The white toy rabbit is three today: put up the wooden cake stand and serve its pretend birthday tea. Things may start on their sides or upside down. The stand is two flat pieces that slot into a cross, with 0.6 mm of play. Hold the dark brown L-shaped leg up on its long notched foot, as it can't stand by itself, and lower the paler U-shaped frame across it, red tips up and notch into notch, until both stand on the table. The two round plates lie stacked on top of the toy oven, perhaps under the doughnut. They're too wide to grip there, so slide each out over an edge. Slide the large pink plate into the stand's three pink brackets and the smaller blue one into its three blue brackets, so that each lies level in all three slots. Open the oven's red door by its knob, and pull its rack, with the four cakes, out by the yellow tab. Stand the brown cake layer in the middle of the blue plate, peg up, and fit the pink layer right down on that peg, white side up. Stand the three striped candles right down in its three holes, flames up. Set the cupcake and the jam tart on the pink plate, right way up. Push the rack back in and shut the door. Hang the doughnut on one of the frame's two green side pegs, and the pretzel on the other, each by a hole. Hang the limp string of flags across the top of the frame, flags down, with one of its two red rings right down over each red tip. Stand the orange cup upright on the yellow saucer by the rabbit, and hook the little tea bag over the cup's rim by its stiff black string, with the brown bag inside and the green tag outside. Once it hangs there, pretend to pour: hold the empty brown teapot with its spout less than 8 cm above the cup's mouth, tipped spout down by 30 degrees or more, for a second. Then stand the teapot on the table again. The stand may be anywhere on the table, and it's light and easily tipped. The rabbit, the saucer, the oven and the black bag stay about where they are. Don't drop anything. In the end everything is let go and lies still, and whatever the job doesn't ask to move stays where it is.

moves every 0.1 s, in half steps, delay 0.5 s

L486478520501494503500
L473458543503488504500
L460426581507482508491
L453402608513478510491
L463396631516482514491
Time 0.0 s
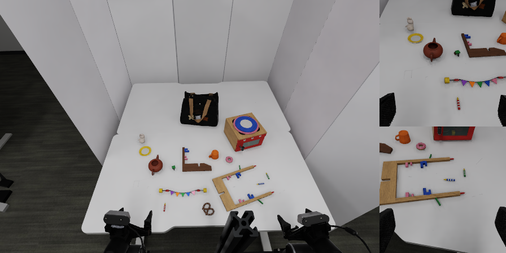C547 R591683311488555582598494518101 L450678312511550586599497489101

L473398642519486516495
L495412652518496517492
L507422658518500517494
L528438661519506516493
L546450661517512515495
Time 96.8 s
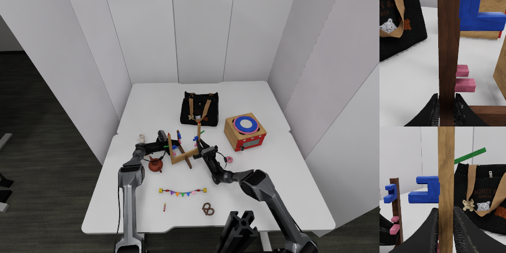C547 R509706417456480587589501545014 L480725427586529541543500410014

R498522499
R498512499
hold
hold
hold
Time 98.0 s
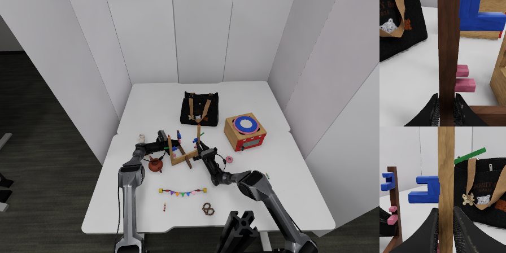C547 R509711417456480588590501545015 L480725427586529542543500410015

R511498472491500496500 L473480487
R506490483 L478478494
R503490495 L487480498
R504492497 L496484498
R502494496 L497486496
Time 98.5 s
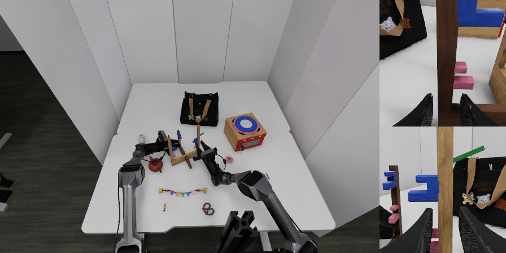C547 R509712416456482588590501545026 L480726426586530541543499410026

R502494496 L496486498
R501496498 L496488498
L497492501
L497496501
hold
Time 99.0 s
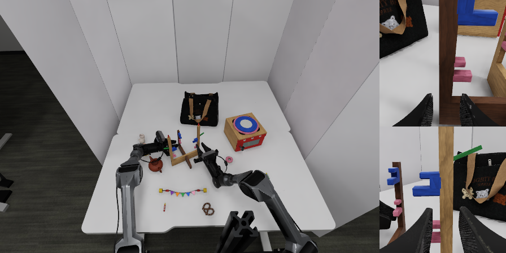C547 R510711414456485589590501544026 L477725425586530542544499410026

hold
R508498484487500494500 L480490504502494501500
R513496468477498487500 L462480506502490501500
R518492458470498484500 L447472510502484501500
R520492454466498482500 L441468512502480501500
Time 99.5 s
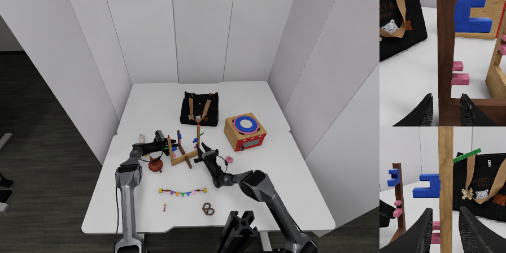C547 R510711414456485589590501544026 L477723425586529541543500410026

R523480447474500485500 L438458528513472502500
R525466443483500490500 L435446544523466502500
R531468457482500500505 L416428562533452505500
R534474474478502509505 L399416569540442508500
R538492505463504522513 L376412565538434513500
R539504530452504532511 L363412557534430516500
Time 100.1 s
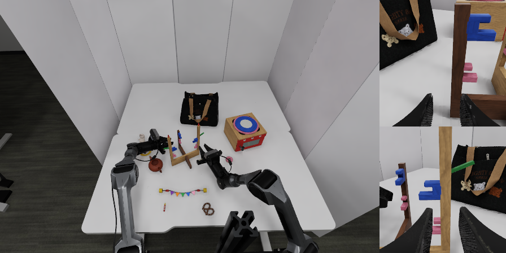C547 R514706406455499589589501545026 L469718426583529548549503413026

R544516547444508535514 L350422537526428519500
R545518554443510537510 L343430523521428521500
R549516552443512537517 L335444502510426520500
R558516551439516540513 L334454486503426521500
R571514547439522540518 L335470462491428518500
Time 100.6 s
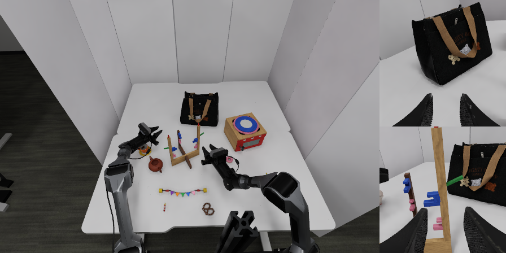C547 R520697400456508589589513543038 L451702437560518578573526437026

R580510542437528539513 L339480444483428516500
R590508534438532537518 L351500418473434511500
R595506527439536535512 L362516399463438507500
R604504518443540533517 L390536377453446498500
R610500510443544531512 L415550362447454490500
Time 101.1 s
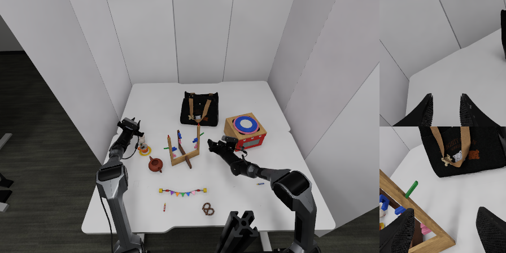C547 R530699410460531586583552520065 L419687440513513598587546483026

R615498499446550530508 L449560350444464482500
R621496491448552526500 L470564342444472478500
R619494483452554522500 L500566341444480474500
R615492477456554519500 L520564341446486470500
R611500486458554518500 L557560352453498460500
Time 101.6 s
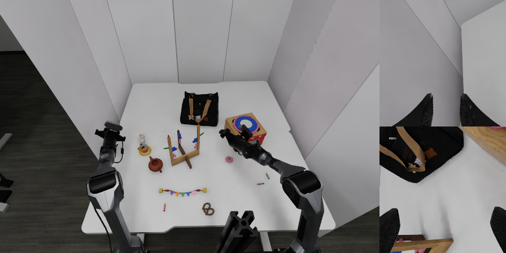C547 R549699417469554578563573475094 L390686421469532589583554509026

R608508496461552517500 L585556361458506454500
R585522522468542511500 L619542384471522449500
R564542541472532507500 L641528403482530445500
R535564561479518501500 L658502428499542446500
R519576573486508498500 L665482445512546446500
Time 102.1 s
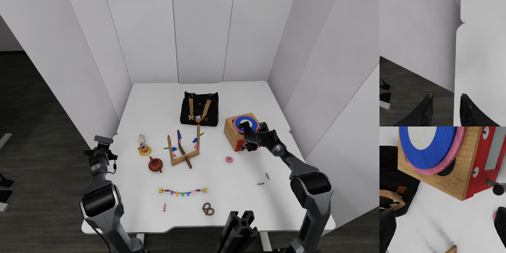C547 R571696416484573567531568434099 L387696388463567564589545505026

R512574563489504495500 L664454462528550451500
R511568552491502496500 L660436474539552454500
R514544527491502496500 L643418483549548461500
R514526507493502497500 L626408486555544468500
R515514496493502497500 L597418491551534476500
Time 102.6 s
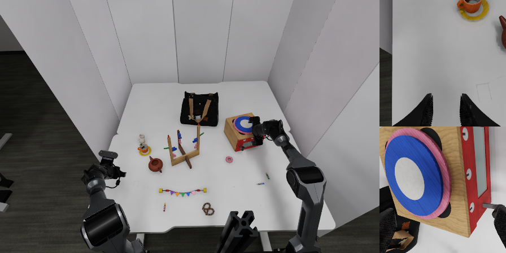C547 R582699425492580559507560420099 L411700366498582557598513485026

R516512494493502497500 L572430492543526483500
R518512495493502497500 L544456496526516488500
R516512494493502497500 L526478497513508491500
R513512495495500497500 L514492498504504491500
R511510496 L511498496502504492500
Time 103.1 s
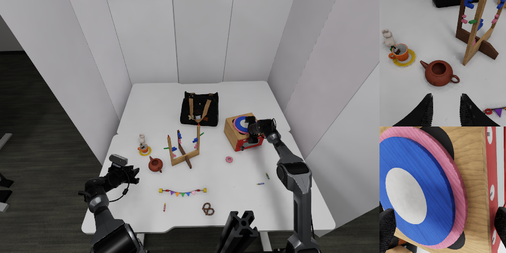C547 R581708434492581558507558419099 L438685361536558573590499456026

R505506498 L510498498501504494500
R503504499 L512498499501504494500
L510498498500504496500
L507500499
hold
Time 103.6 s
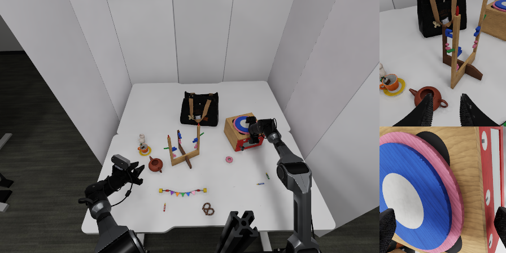C547 R583709433493583556507556418099 L444679361543545578587503450026

hold
hold
hold
R497514501
R496528503501500498500
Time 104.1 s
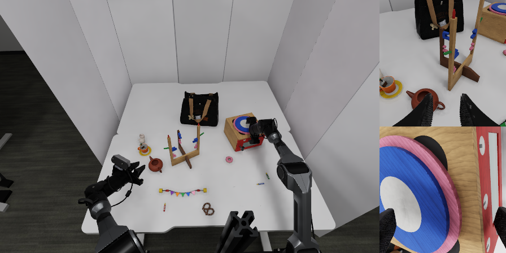C547 R583709433494583555507556417099 L445678360545544578586502449026

R494536504
R493538506
R493524506
R494518504
R496518500
R495518497
R495516497
R495516497
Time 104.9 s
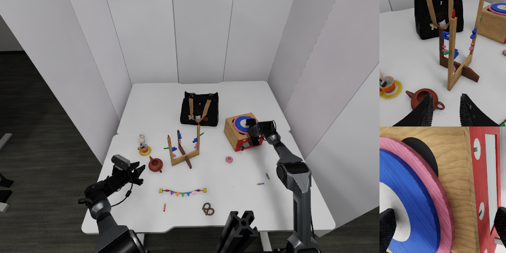C547 R584713433494583556508556418099 L445678360545544577586501449026

R496516498
R497516496
R498512481
R500510467
R502510453
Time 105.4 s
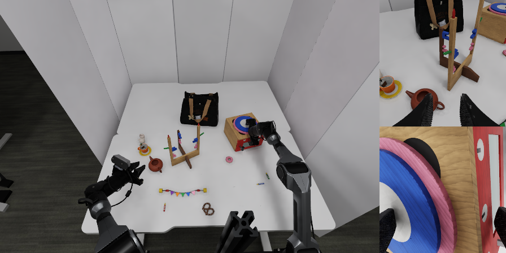C547 R584713434494582557508557418099 L445678360545544577586501449026

R502508444494498499500
R503508442492498498500
R503508442492498498500
R503508442494498499500
R504508440494498499500
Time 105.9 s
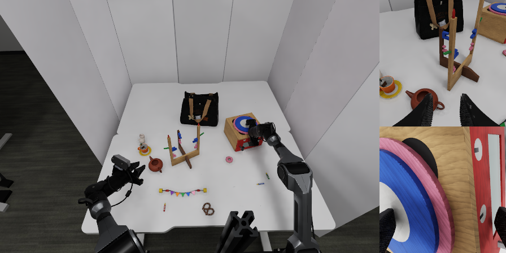C547 R584713433494580559507560420100 L445678360545544577586501449026

R503508442494498499500
R503508442492498498500
R503506457492498498500
R502506472494498499500
R500506480494498499500
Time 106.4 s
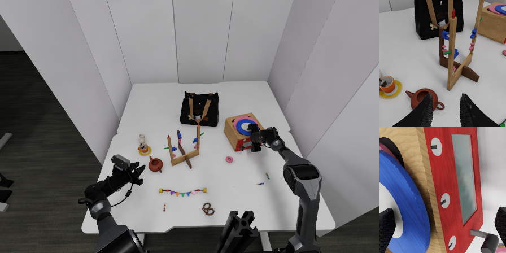C547 R585713424494580559507559420100 L445678360545544577586501449026

R501506483494500499500
R501506485492500498500
R501506485492500498500
R501506485494500499500
R500506487494500499500
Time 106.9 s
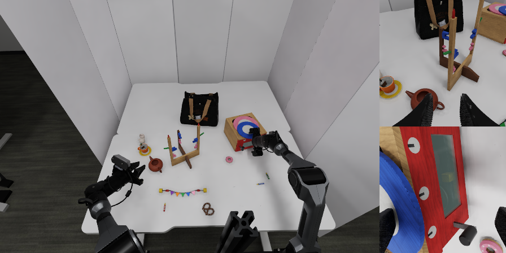C547 R585713417494580559508560420100 L445678360545544577586501449026

R500506491
R499504497
hold
hold
R499476502
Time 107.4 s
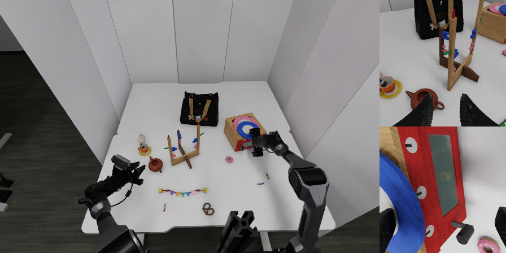C547 R585713416494581558508558419100 L445678360545544577586501449026

R499452502
R499454502
R499456511506500501500
R498458519513500502500
R498456523516500503500
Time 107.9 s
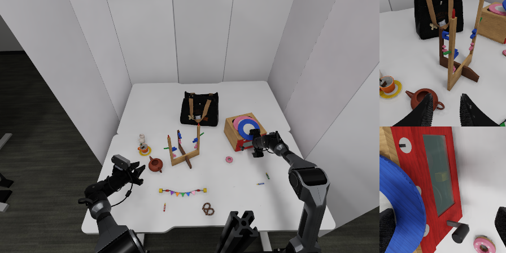C547 R585714415495582556508557418100 L445678360545544577586501449026

R497456525516500503500
R497456525516500503500
R498462523514500502500
R498470519513500502500
R498480513508500502500
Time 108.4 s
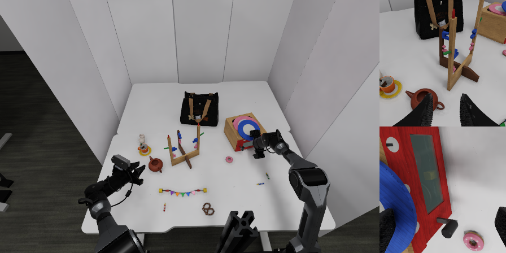C547 R586714412495587550508550414100 L445678360545544577586501449026

R498488508
R500494504
hold
hold
hold
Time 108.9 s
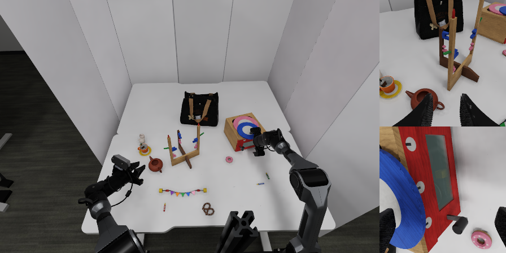C547 R585710414495584554509554416100 L445678360545544577586501449026

R499500502514500502486
R500500504530500503486
R498500504547500504472
R498502504559500506478
R497500505564502506470
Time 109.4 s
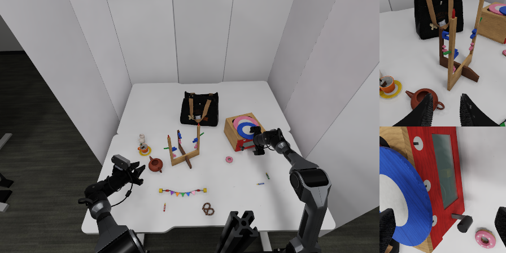C547 R585709415495583555509556417100 L445678360545544577586501449026

R499498506565502507479
R502494505560502504475
R496496503556500504483
R494504499547498502488
R493508497541496502495
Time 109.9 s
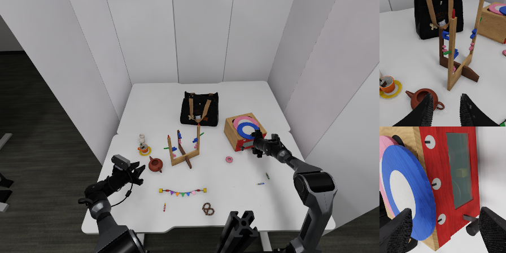C547 R585708416492565576506576435061 L445678360545544577586501449026

R491508496540496504500
R491508496540496504500
R490508502536496504500
R489508508530496503500
R490510522517496501495
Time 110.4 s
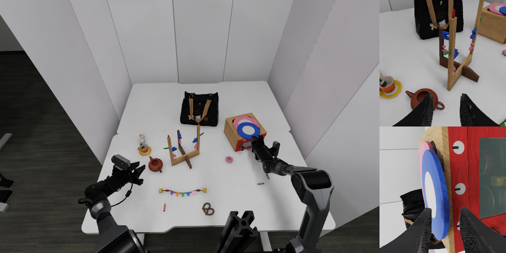C547 R586706417493528596502596472027 L445678360545544577586501449026

R489508532506498501495
R491508524
R490512511
R492520503
R493520501
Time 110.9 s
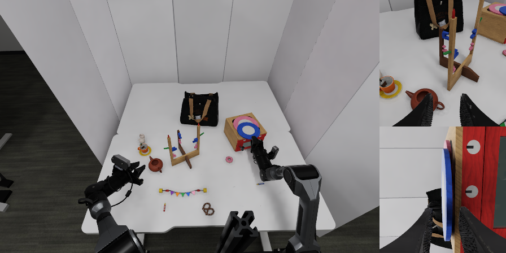C547 R585706419492502600500600498025 L445678360545544577586501449026

R494518499
R494516499
R494516499
R496512500
R498506499
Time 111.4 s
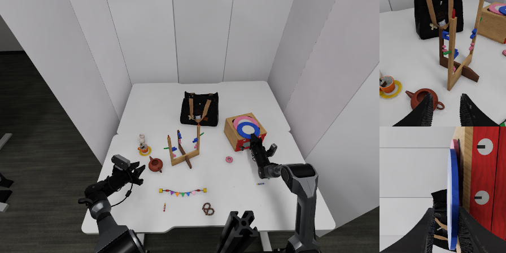C547 R585704422492499600500600501022 L445678360545544577586501449026

hold
hold
hold
R500500500500498500478
R500500500500498500478
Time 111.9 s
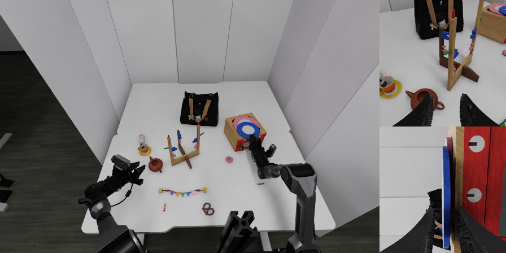C547 R584706422492501600500600499022 L445678360545544577586501449026

R500500500500500500492
R500500500500500500495
R500500500500500500495
R502500501500500500495
R499480497
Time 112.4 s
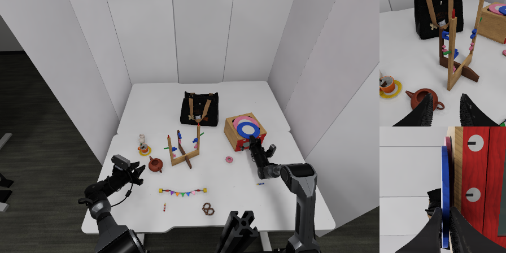C547 R584707422491501600500600499007 L445678360546544577586501449026

R496458494
R469448468500494500495
R441442443502490501495
R413448413502484501495
R404452395502482501495
R414458382502482501495
R423456377504482502495
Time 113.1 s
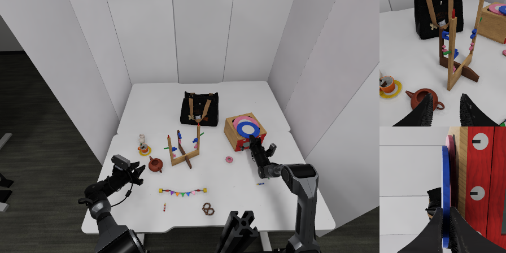C547 R583704422490502600500600498006 L445678360546544577586501449026

R438462382504484502495
R450466390504486500495
R434476405503482499495
R413484417503478499495
R392492451502478501495
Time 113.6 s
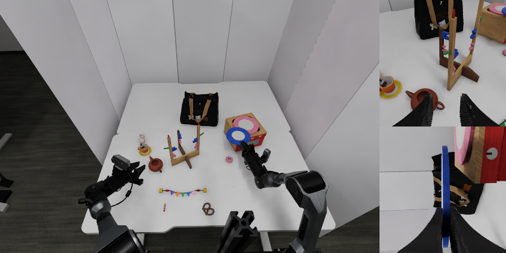C547 R565697402476505597500600495006 L445678360546544577586501449026

R385498481500478500495
R373506498500480500495
R361516503499480497495
R359522495499478497495
R361522490498480499495
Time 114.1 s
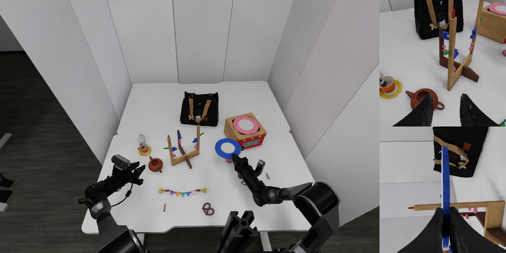C547 R548694381461507592502600493006 L445678360546544577586501449026

R390524499504484502495
R414524513509490504495
R448524531513496506495
R467516542518500509495
R483500532515500509495
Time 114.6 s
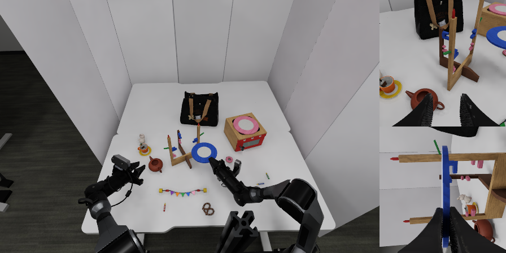C547 R520697379446508584503600492006 L445678360546544577586501449026

R495488520512500508495
R502482510508502506495
R504482506506502505495
R504484506507502503495
R504484506505502503495
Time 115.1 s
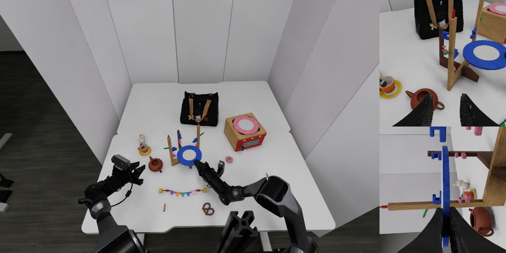C547 R504705382440505580503600496006 L445678360546544577586501449026

R502486505
R503492504
R503494504
R504496502
R502496501
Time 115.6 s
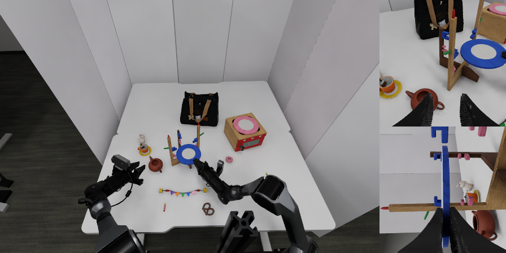C547 R504705384440502580501600498006 L445678360546544577586501449026

hold
hold
R506498501
R513496500501502498495
R512496499
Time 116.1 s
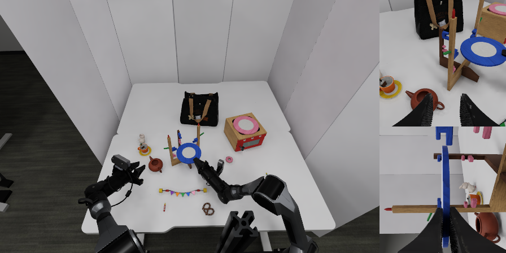C547 R504704384441501580500600500006 L445678360546544577586501449026

R508500497
R505502498
R504504497
R504504497
R504504497
R504502497
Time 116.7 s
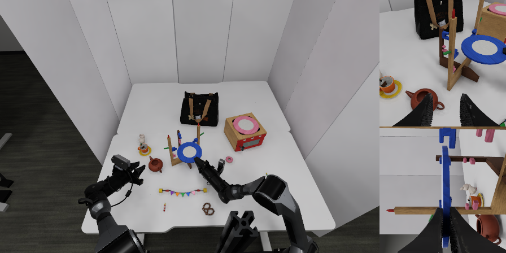C547 R505703385441500581501600501006 L445678360546544577586501449026

hold
hold
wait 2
R497502507
R491504514
R489504519
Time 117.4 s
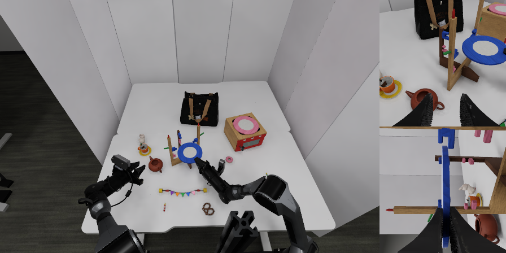C547 R505703384441501581501600500006 L445678360546544577586501449026

R488508521
R488516521
R486520520
R483520521
R483518523
R480514524
R479514526
R483510523
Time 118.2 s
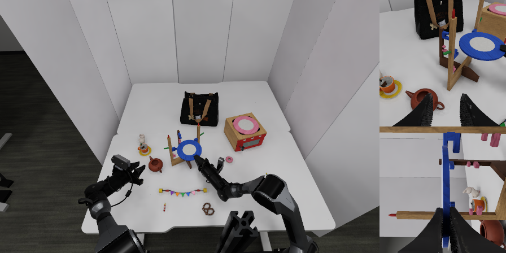C547 R505702388442498582500600502006 L445678360546544577586501449026

R483510521
R489510515
R489510508
R491512505
R492512503
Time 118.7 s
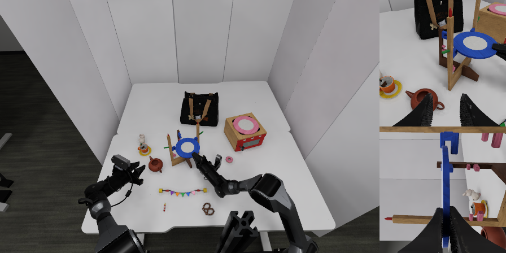C547 R502703392442499582499600501006 L445678360546544577586501449026

R492512503
R492512503
R495512502
R496512498
R496510498
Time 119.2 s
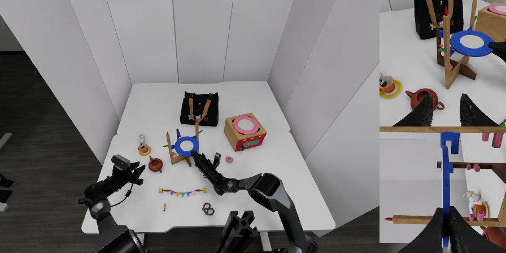C547 R501702394442499582500600501006 L445678360546544577586501449026

R497510496
R499508497
hold
hold
R501502498501498503495
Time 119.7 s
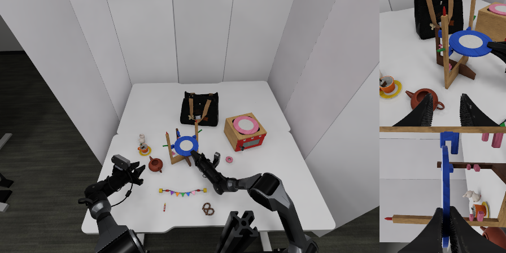C547 R501703395442499581500600501006 L445678360546544577586501449026

R505504498500496504495
R505504503501496507495
R504502506501496507495
R502500510
R498500514
R497496516
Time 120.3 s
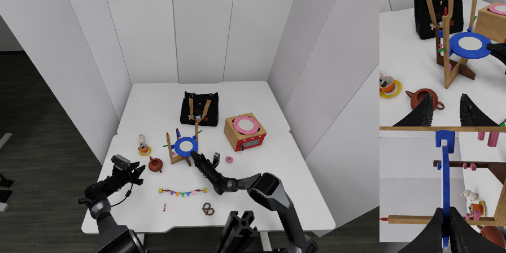C547 R500704395441500581501600500006 L445678360546544577586501449026

R497494516
R498494513
R503494508
R504496506
R504496506
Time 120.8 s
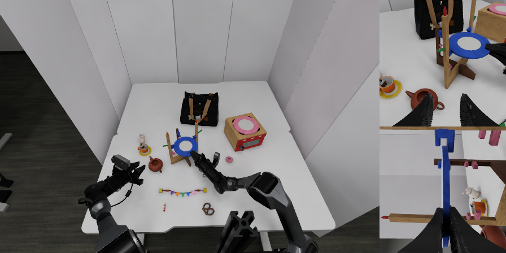C547 R500704396439498579499600502006 L445678360546544577586501449026

R504496506
R504496506
R505496504
R505496504
R503498504
R503496504
R504498502
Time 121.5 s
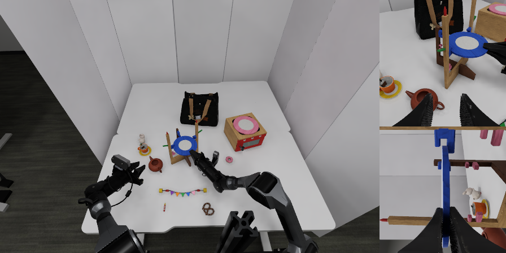C547 R499704397439498579498600501006 L445678360546544577586501449026

hold
hold
R500496504
R499496511
R495496515
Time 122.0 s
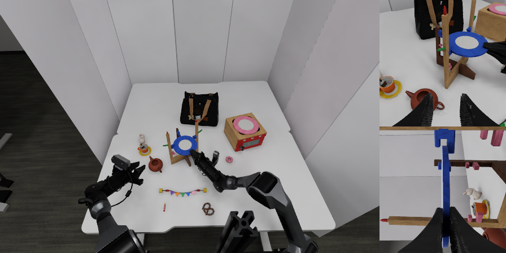C547 R499704397439498579498600501006 L445678360546544577586501449026

R492496516
R488496516
R485496517
R483496518
R483498518
R489498510
R490498502
R493498497
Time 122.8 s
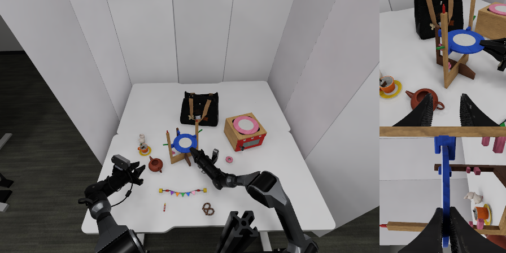C547 R499704401440498580497600500006 L445678360546544577586501449026

R493498497
R493498497
R493498497
R495498497
R495498497
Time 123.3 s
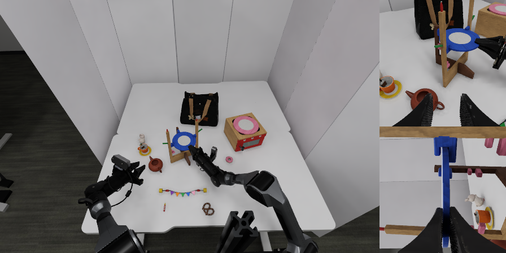C547 R498704404440498580497600500006 L445678360546544577586501449026

R496498498
R496498498
R497498496
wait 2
R496498505500502500495
R491496509500504500495
R492496507
R496496503
R499496502
R500496500
R500496500
hold
